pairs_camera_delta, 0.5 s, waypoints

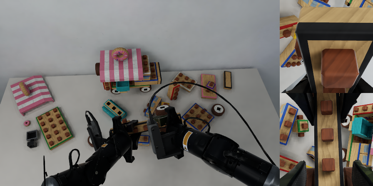R 58 100 624, -48 -11 87, -22 -95 -24, 47. L -14 109 663, 48 -36 80, -26 -93 -27, 31. Camera 800, 0 -54 -84

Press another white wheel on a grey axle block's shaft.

R: position x=-4 y=+4 z=+4 rotation rx=+0.0 ry=-0.4 rz=-0.5 grip=-1 | L: position x=+2 y=+2 z=+3 rotation rx=-0.9 ry=+0.2 rz=+0.3 grip=-31
